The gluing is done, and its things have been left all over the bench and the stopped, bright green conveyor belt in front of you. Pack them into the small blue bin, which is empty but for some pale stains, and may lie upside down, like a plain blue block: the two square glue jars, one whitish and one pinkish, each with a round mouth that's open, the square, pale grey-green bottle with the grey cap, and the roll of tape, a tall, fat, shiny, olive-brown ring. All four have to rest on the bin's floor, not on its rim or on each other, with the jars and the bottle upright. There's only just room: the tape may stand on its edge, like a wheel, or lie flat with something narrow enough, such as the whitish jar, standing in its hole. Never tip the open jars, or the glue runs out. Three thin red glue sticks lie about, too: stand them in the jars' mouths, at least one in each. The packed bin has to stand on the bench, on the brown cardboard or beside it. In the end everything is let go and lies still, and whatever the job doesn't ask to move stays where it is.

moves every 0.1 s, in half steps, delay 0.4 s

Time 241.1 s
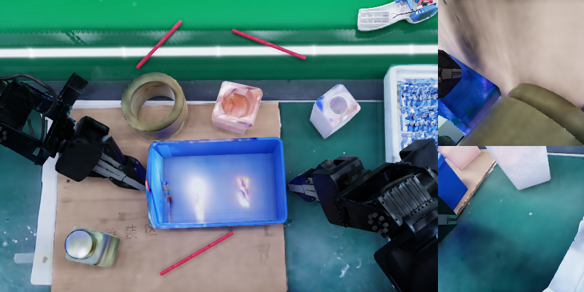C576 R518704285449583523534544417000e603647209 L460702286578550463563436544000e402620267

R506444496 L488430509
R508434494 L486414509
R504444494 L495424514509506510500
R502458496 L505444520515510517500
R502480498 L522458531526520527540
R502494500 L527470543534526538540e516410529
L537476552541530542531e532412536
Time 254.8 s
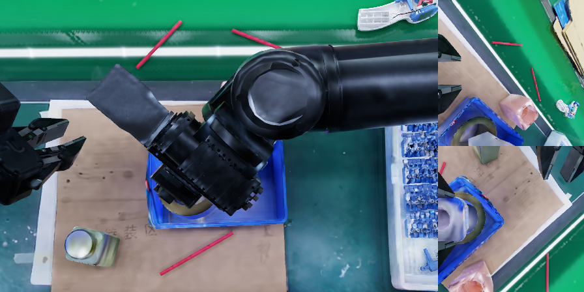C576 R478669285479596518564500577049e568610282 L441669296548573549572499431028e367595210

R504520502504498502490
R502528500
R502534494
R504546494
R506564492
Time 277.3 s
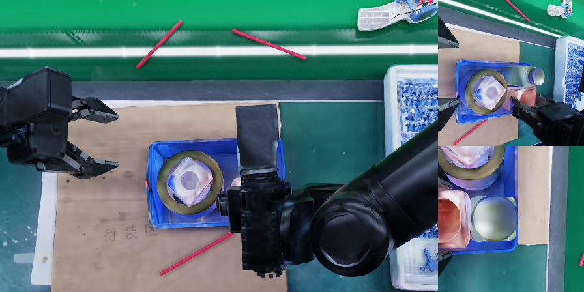C576 R502693278498596526600500504070e575597283 L456668294565576503505500400058e369595229

R563422508 L537560376500468472500
R577426509 L535580380498470474500
R567442508 L531598386495474476500
R549456507 L526608394495478480500
R524476505 L523606414495484486500
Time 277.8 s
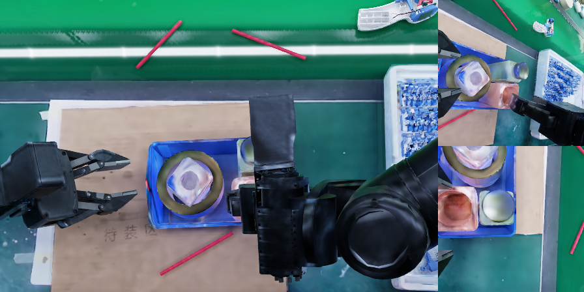C576 R508680277499597525600500505070e582589281 L461670279574562525527507404035e367594216

R508490506 L522602431493490488500
L516582461496494494500
L511566479e519554519
L508532492e510528501
L504508496
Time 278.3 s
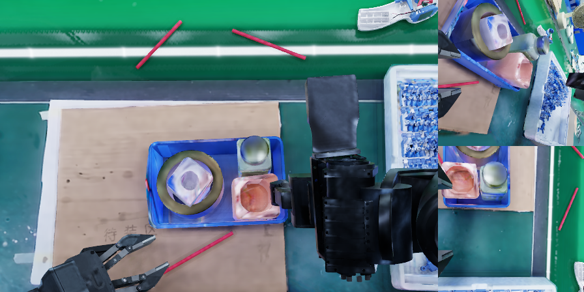C576 R520669278499596526600500504070e598580272 L468692258577547543548502412035e368604220

hold
hold
hold
hold
L502508500
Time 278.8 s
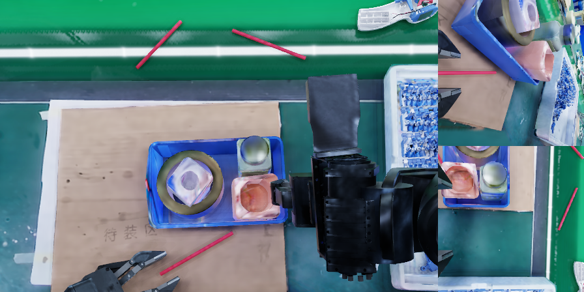C576 R520669278499596526600500504070e598580272 L470703254576547544550500413035e372614225

L504516502500500498500
L504520502
L502520502
L500512502500500500465
L500506502500500500465
L500502502500500500478
hold
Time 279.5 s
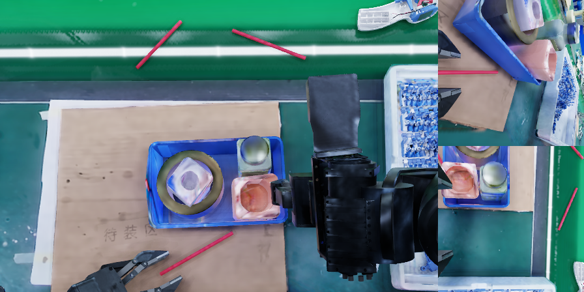C576 R520669278499596526600500504070e598580272 L471705254577547544549500413035e373617226

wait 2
L496478496
L489454491
L492444496510510503497
L496448502517520509497
L503448516527534514497
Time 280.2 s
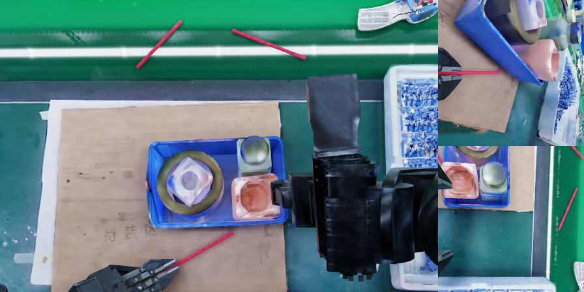C576 R520669278499596526600500504070e598580272 L471706254577547543549500413004e373617226

L508444528537546520497
L508442538543550521497
L508440538543552521497
L508442536543554521497
L508442538545552521497
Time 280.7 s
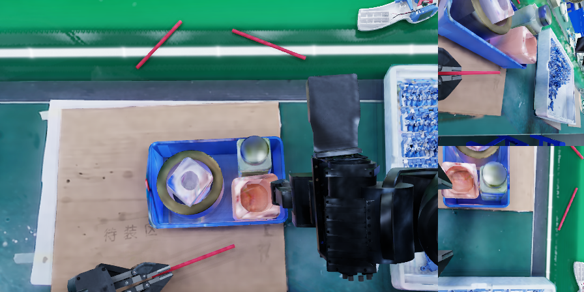C576 R520669278499596526600500504070e598580272 L470694253581548533529516406004e369606221

L510446537545552521497
L512446535545554521497
L512448535545554521497
L512452535543554521497
L514454535543556519497
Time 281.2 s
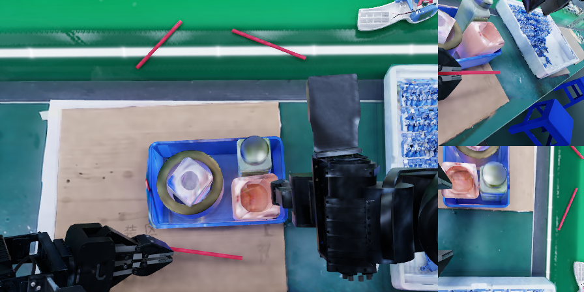C576 R520669278499596526600500504070e598580272 L472681260581557511475551417004e368600220

L514458535545556519497
L512462537545554521497
L512462535543554521497
L512464537543556521497e526514565
L512468537545556521497e532514566
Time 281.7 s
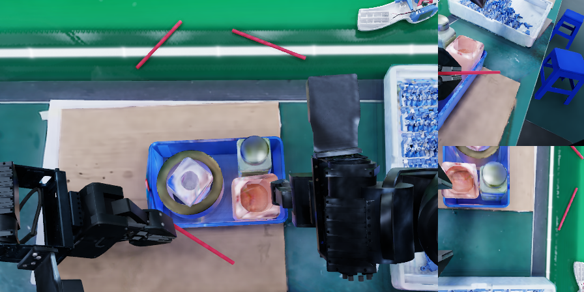C576 R520669278499596526600500504070e598580272 L474671266570572496432564465004e369599229

L516472533543554519497
L514474533543554521497
L514474537543556521497
L514474535543556523497
L514476533541552522497
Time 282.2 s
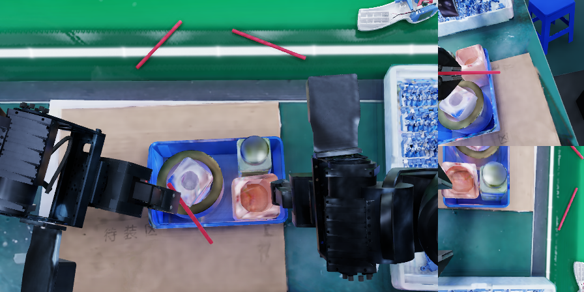C576 R520669278499596526600500504070e598580272 L476663274550586496418549528004e376601245

L514478529537548520497
L509482523527536514497
L507486518521526509497
L503492510510512503497e513502511
L502496502
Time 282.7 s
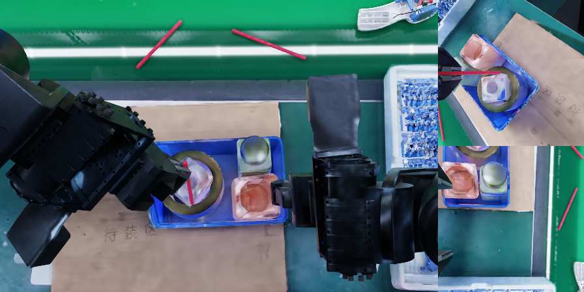C576 R520669278499596526600500504070e598580272 L479659281532594509438513577004e387597262

hold
hold
hold
L502512500
L502526500502502502497
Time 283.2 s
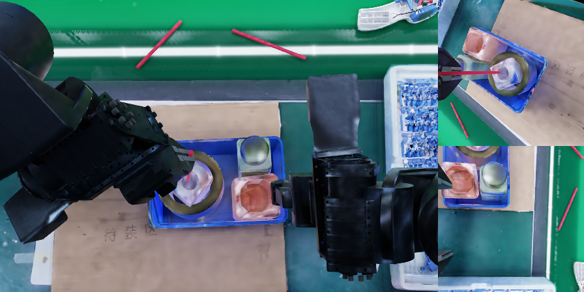C576 R520669278499596526600500504070e598580272 L480656284529594516450501587004e392596267

L502538496
L500544494
L500542492
L498540492
L498532494
L498526494
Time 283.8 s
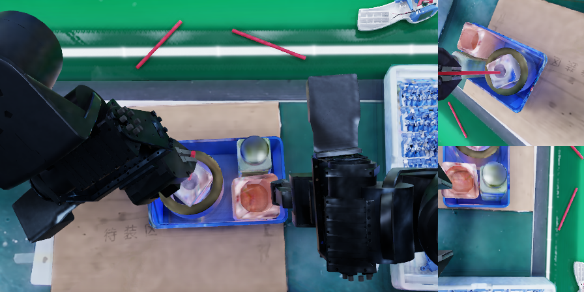C576 R520669278499596526600500504070e598580272 L480661285528594517451498587004e392599267

L500514496498500500521
L500506496498498500521
L500502498498498500516
hold
hold
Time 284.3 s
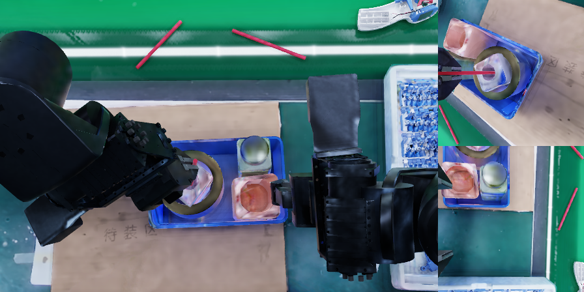C576 R520669278499596526600500504070e598580272 L480669285528594517451499587006e392604266

hold
hold
hold
hold
hold
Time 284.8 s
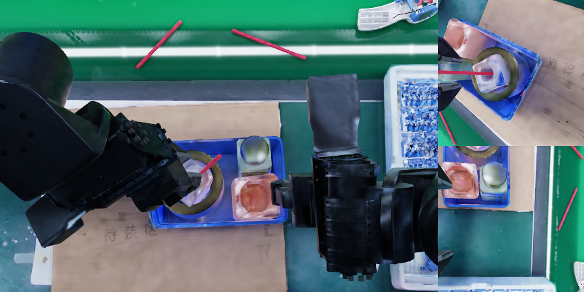C576 R520669278499596526600500504070e598580272 L480670284528595516450500587023e392604266

hold
R499510522504490504464 L494476496
R496520542510480507464 L488452493
R503534578517470509474 L476442499506506502500
R502546596521460513492 L470442504510512503500
R507552614525460513500e517518489 L454460509517528509500
R507554614523458513500e512528495 L439478514523540515500
R506558610521456513500 L439486512523540517500
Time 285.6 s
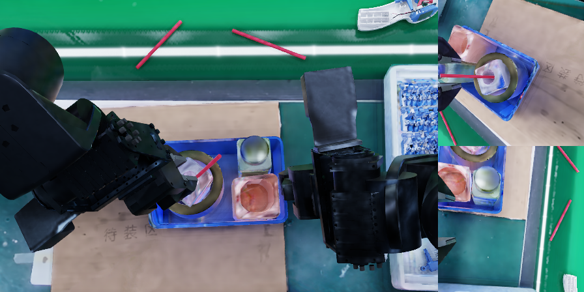C576 R518672283490595531598505517039e599580271 L478664282528595515451501587023e390601265

R506560610523456513500 L444488507521538515500
R506562608523456513500 L458492504517530509500e468490464
R504562608523456513500e479564515 L468494502512522507500e466474460
R502562606523456513500e473578516 L480496499508512506500
R500562604521458515500 L494498498
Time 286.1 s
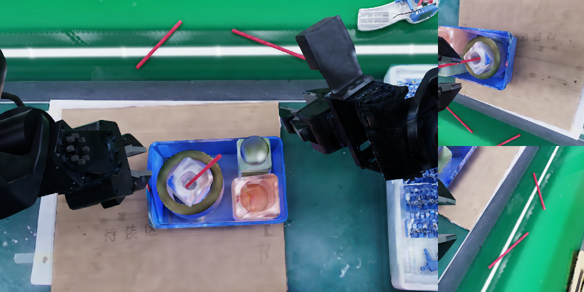C576 R517684311461583540580510559035e601584270 L465657284522595522480482596023e385596261

R499568582517468511500
R496574564512476507500 Le496474498
R492568533506486504500 Le496468498
R491560513502494502500 L492498504
R492534498
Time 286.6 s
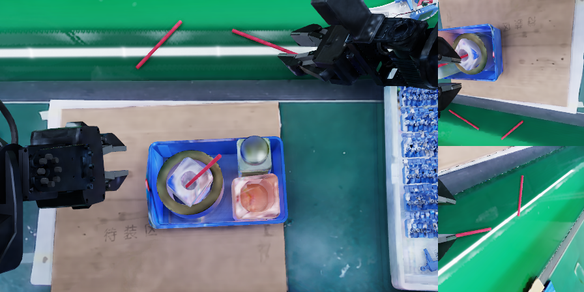C576 R516696339434567534548503588035e594598274 L460656285522594526494475597023e380594255

R496514496
hold
hold
hold
hold
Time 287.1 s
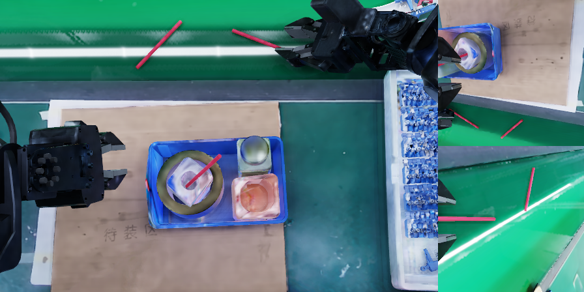C576 R515708346429564530540501592035e584613276 L459656285522594526494474596023e380591254

hold
hold
R498510500502502498500
R500518498
R498522496
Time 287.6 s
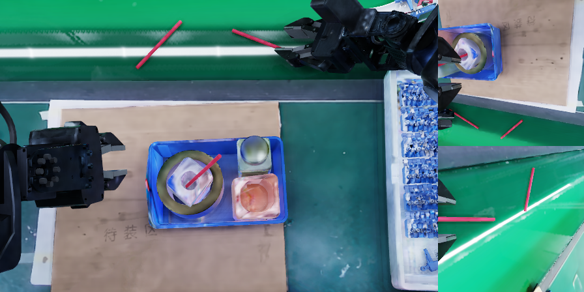C576 R515708346429564530540500592035e584613276 L459656285522594526494475596023e380591254

R500522498
R498514496498500500465
R500506498498500500465
R500502500500500500478
hold
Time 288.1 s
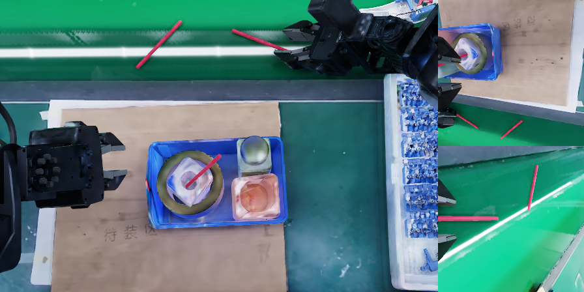C576 R515711346430564532540499592035e582615276 L459656285522594526494475596023e380591254

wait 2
R500474498
R498448498502498498497
R486426499516484493497
R472420494527472486497
R455418481537460482497
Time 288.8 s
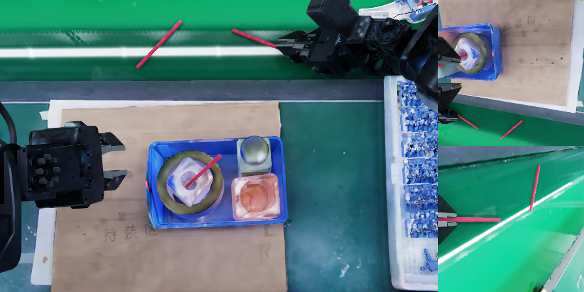C576 R515712345430564531540500592004e582614276 L459656285522594526494475596023e380591254

R445414477545450479497e505430512
R438412474547446477497e499428510
R438410476547448477497
R442414471549446477497
R446420467549446477497
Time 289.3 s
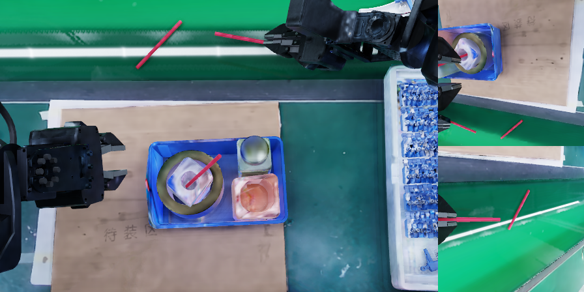C576 R508696341431566528516476596004e585600279 L459656285522594526494475596023e380591254

R454430463549448475497
R455434459549446475497e480428497
R461442452549446475497e482434493
R463444450547446477497
R467452444547446475497
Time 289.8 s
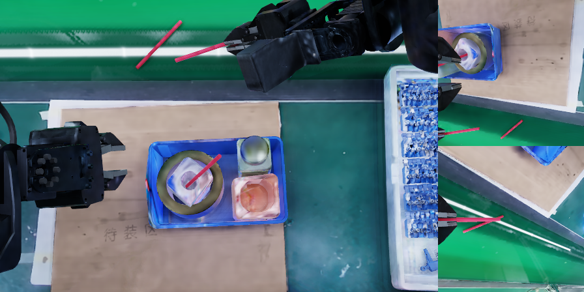C576 R493678332433570524463441572004e581581281 L459656285522594526494475596023e380591254

R475458443549446475497
R480466435549446475497e481446483
R486470435547448475497e489456485
R488476427545448477497
R492482426547446475497
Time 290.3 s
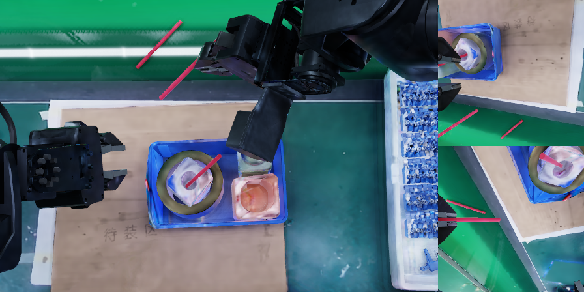C576 R484666319438575523426434514004e573564279 L459656285522594526494475596023e380591254

R499492420547446473497e473464486
R503494420548448473497e483478489
R501496422543452479497
R504498424539452478497
R507502446531466480497e482490495
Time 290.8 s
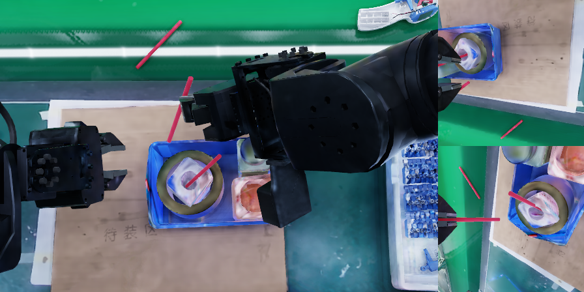C576 R480660301442577527423460450004e565551275 L459656285522594526494475596023e380591254

R506500462521476487497e508508504
R501498480508490498497
R500498492
hold
hold
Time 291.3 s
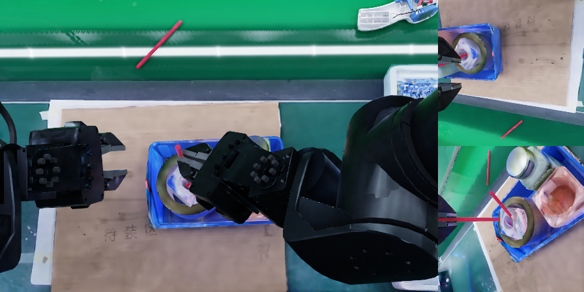C576 R481660284445577533447498415004e558547273 L459656285522594526494475596023e380591254

hold
R504510494500498500497
R505520490500496500497
R508536492e526550527
R504544496e534568532
R500546500
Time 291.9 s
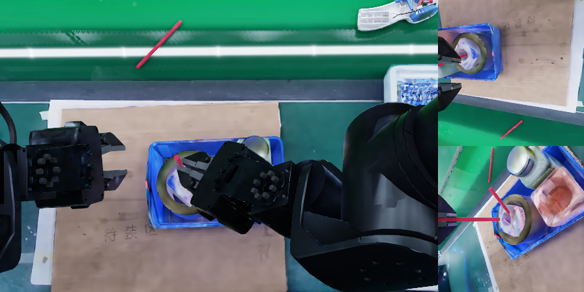C576 R481660282445576533449500414004e560549274 L459656285522594526494475596023e380591254

R500548498
R502540500e521558519
R502534498e533558516
R498516500496502502521
R500506498498500500521
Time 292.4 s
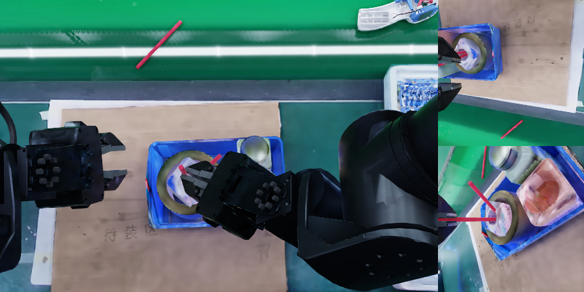C576 R481668281444576532451501413004e563559279 L459656285522594526494475596023e380591254

R500500502500500500516
R500500502500500500505
hold
hold
hold
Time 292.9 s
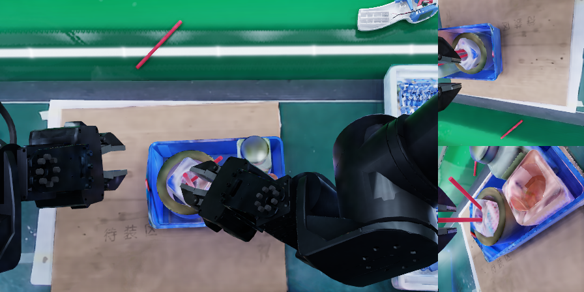C576 R481673281444577531451500413021e567568282 L459656285522594526494475596023e380591254

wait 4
R514480493 L499516522498492496511
R525460486 L496532542498484492511
R537448486 L492562569493472486507
R545446487e570464468 L491580589491464483500
R572456494e597470454 L486592595491460483500
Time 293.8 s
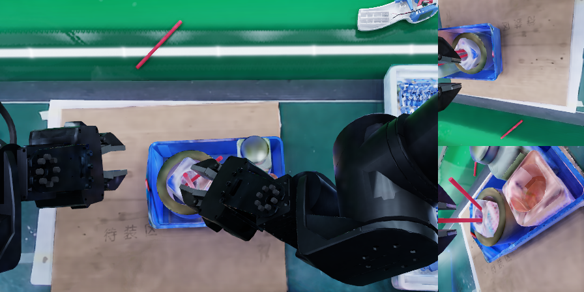C576 R482673281444577531451500413024e568567281 L460657286522594527493474596025e380591254

R590464501 L488592599491460483500
R617478505 L488592597491460481500
R629482506 L488592601493460480500
R629492506 L486594601491460483500
R623498509e640538354 L488592601491460483500
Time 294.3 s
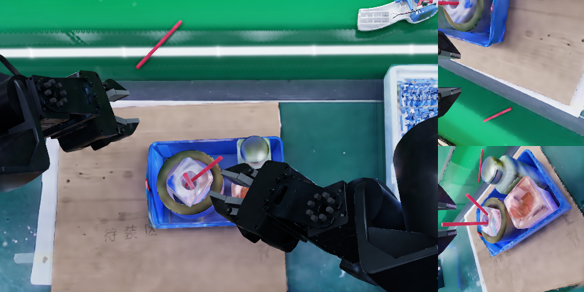C576 R494662277444577530452499412024e585559272 L458672308528591531463481591034e381600254

R601502506e618558363 L493588587493466484500
R571498510502508504500 L494590570495472486500
R547498507 L498576542496484492500
R529498508e565684378 L499564516496492498500
R505490510504502506500e537642420 L502534504
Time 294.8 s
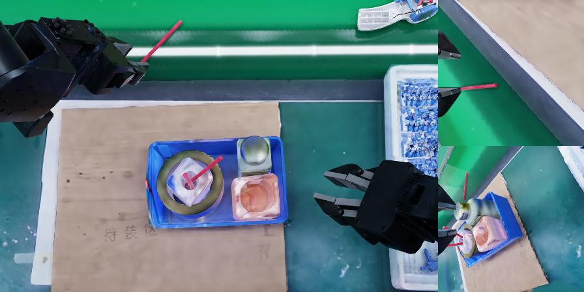C576 R525662276445578529453500412024e615561246 L456694335532588536432495573034e389612260

R485480513505502510500e508562471 L500516496
R494490504 L500504498
L502502498
hold
hold
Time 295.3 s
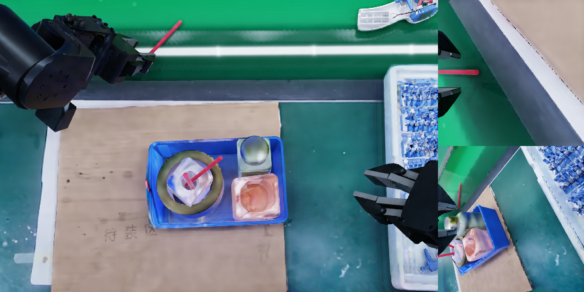C576 R535663277445578531451500413024e630587221 L456708343532587538424500565034e397619264

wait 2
L502508502
L506518502502502498500
L504522502
L500526498
L500514498498500500466
L500506498498500500466
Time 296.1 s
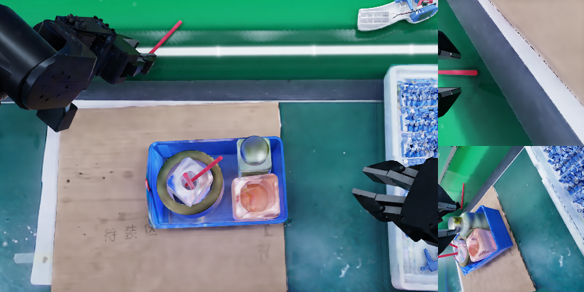C576 R535662277444577531451500413024e630588221 L456709343533587538424500565034e398620264

L498502500500500500479
hold
hold
hold
hold
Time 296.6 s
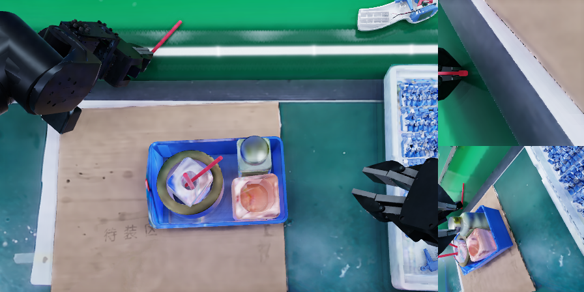C576 R535662277444577531451500413024e630588221 L457712343533586538425500566004e399621264

hold
L500474498
L500446498498498500497
L514402491490484493497
L525374480483472487497
L531362476481470483497
L531368474479468481497
L528374472477466483497
L528380472477466483497
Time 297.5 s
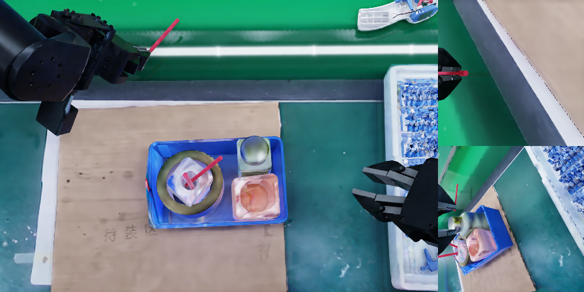C576 R535662277444577531451500413024e630588221 L458701339533588534419507559004e396617264

L528378470477466483497
L528376466475464483497
L534396460473460480497
L537422454471458480497e479504475
L541462442463452478497e478520467
